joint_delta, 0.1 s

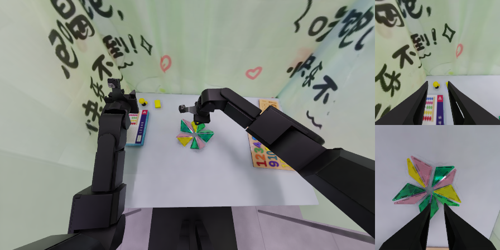R joints -39 14 52 -73 -36 48 77, 534 -20 111, 2 21 -98, 100 -1 2, 27. L joints 0 -10 2 111 1 1 -34, 574 266 276, 98 8 -20, 5 -99 -15, 40. Torso joints 30. Base. Camera 219 25 627, 50 1 -87, 0 -100 -1

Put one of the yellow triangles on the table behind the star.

R529500466501504350512501 L500500500500500500500499
